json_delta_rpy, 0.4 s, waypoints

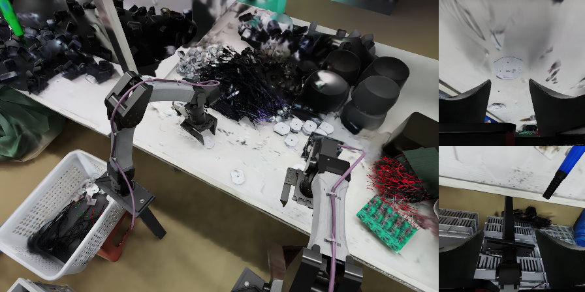R 255 -234 151, 13 4 -99, 30 -95 0, 86. L 351 200 34, 2 -3 -100, 100 -7 2, 63. Camera -92 -187 908, 43 31 -85, 59 -81 0

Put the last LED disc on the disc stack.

{"right": {"position": {"x": 0.1, "y": 0.1, "z": 0.0}, "rotation": {"roll": 0.0, "pitch": -0.1, "yaw": 0.0}}, "left": {"position": {"x": -2.0, "y": 2.0, "z": -21.1}, "rotation": {"roll": 1.2, "pitch": 1.0, "yaw": -0.3}}}
